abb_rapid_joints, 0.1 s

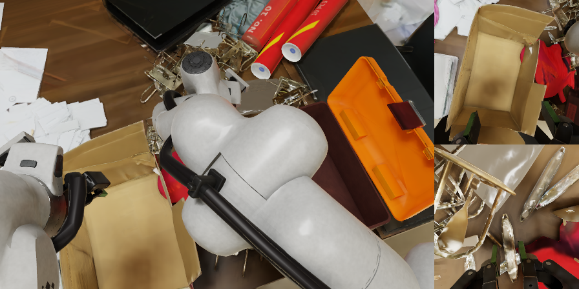R joints 44 56 -33 -102 36 148 55, 638 -202 30, 7 -14 -99, -89 -47 0, 30. L joints -4 -44 -21 -161 -22 136 -29, 360 137 381, 29 -14 -95, 35 -90 24, 88. Camera 73 -13 1049, 44 -15 -89, -33 -94 0
T_ROB_R: MoveAbsJ [43.5,56.1,-33.5,-101.7,36.3,148.1,55.2], vmax, fine, tool0;
T_ROB_R: g_MoveTo 30.0;
T_ROB_L: MoveAbsJ [-4.4,-43.7,-20.6,-161.0,-22.3,136.3,-29.5], vmax, fine, tool0;
T_ROB_L: g_MoveTo 87.6;

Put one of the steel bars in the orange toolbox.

T_ROB_R: MoveAbsJ [43.2,57.1,-32.9,-101.1,36.9,148.8,55.1], vmax, fine, tool0;
T_ROB_R: g_MoveTo 30.7;
T_ROB_L: g_MoveTo 87.2;
